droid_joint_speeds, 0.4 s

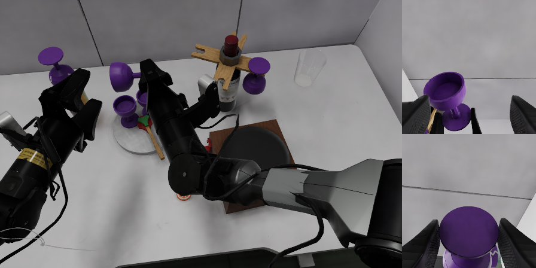R joints 57 112 -69 59 -48 40, 402 51 266, 96 28 -6, -2 -14 -99, 49. L joints -24 73 -28 2 -41 -88, 356 156 294, 91 -42 -2, 0 -4 100, 69. Camera 17 1 694, 51 -5 -86, -10 -99 0

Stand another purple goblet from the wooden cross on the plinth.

[0.01, -0.01, -0.01, -0.09, 0.03, 0.25, 0.60, 0.01, 0.00, 0.00, 0.01, 0.00, -0.01, 0.28]
